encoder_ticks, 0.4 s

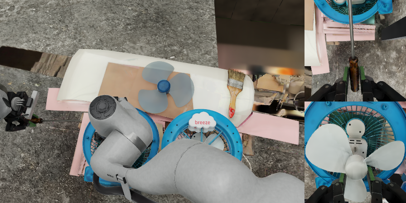R joints 20 12 30 -124 -11 135 49, 367 146 205, 3 -1 -100, 17 -98 2, 39. L joints 17 -15 12 -140 -14 117 128, 383 431 284, 0 -30 -95, -100 -1 0, 19. Camera 78 -7 1261, 39 5 -92, 12 -99 0
2279,2189,2388,641,1924,3580,2610,39,2241,1883,2186,453,1885,3376,3504,19

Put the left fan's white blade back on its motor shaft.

2291,2233,2379,653,1880,3585,2640,0,2241,1883,2186,453,1885,3376,3504,0
